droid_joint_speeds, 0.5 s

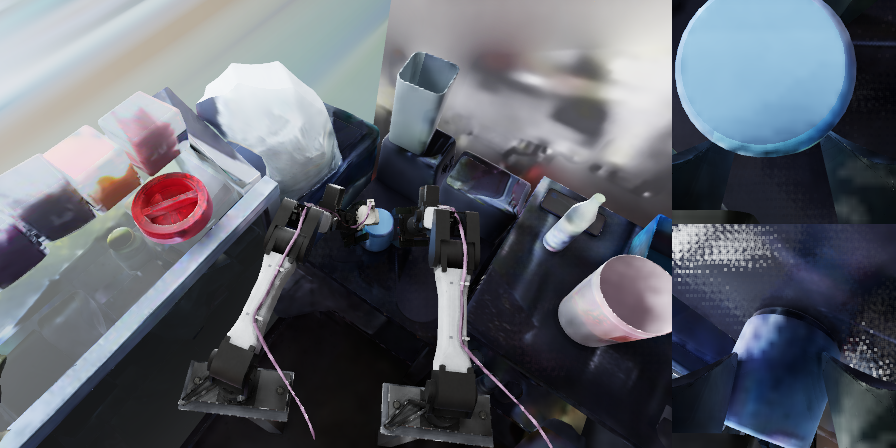R joints 1 168 114 -14 -15 81, 550 -127 54, 35 26 -90, -90 -17 -40, 74. L joints -15 172 114 7 45 54, 534 -32 54, 25 -80 -55, -97 -18 -18, 74. Camera -124 14 1181, 51 3 -86, 11 -99 2

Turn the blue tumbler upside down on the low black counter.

[-0.03, 0.19, 0.08, 0.58, 0.04, 0.12, 0.16, 0.00, 0.30, 0.37, 0.33, -0.13, 0.43, 0.16]
